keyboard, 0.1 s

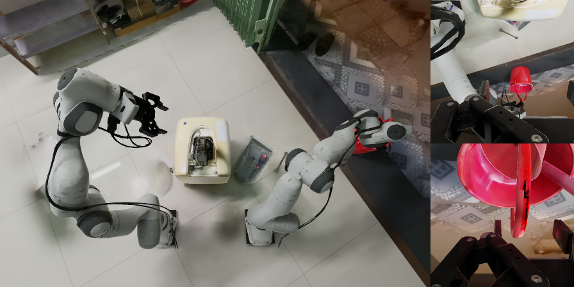R 974 1196 484, 49 79 37, -59 -1 81, 61. L -158 796 342, 61 79 1, -1 0 100, 87. Camera 1564, 2 95 31, 100 -3 0

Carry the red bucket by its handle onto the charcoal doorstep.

R> a12 r10 s8 z22
